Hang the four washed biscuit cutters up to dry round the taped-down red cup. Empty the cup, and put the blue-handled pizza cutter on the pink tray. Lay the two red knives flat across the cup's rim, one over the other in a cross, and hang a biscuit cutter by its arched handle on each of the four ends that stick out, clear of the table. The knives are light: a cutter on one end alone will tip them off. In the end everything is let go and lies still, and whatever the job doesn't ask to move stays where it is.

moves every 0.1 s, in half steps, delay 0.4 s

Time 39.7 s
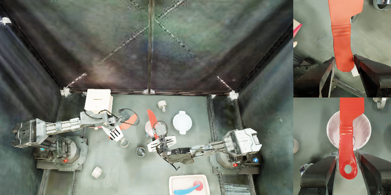C563 R518769329477571566595502532025 L460756325501600498568498427028

R502506501 L503518509
R501504503 L505518506
R501504503 L505518506
L505518506
L503512505
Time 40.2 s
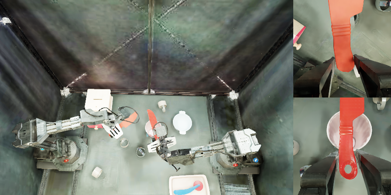C563 R518770329476569568595502531025 L460756328501600499567498426028

L501508504
L501504503
hold
hold
hold
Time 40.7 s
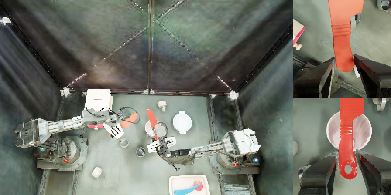C563 R518770329476569568595501532025 L460758328499600498567499426028

hold
R502522501502496501490
R502542501503492499490
R500548500503492499490
R500544500
R498534499
R498526499
